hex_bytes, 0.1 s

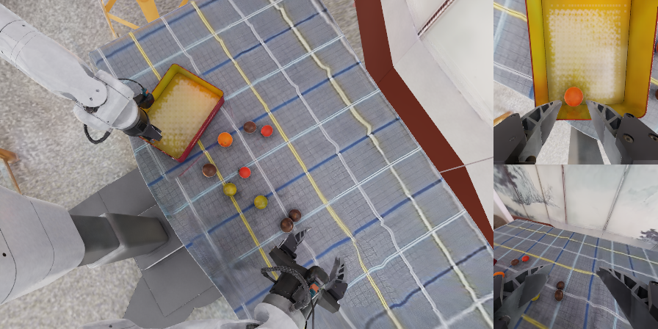R 146 632 -38, 56 56 61, 74 0 -68, 79. L -279 826 264, 3 100 7, 84 1 -55, 42. Camera 878, 0 98 20, 100 0 0

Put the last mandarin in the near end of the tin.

80080080080080080000085B88C79E7E08288B3753
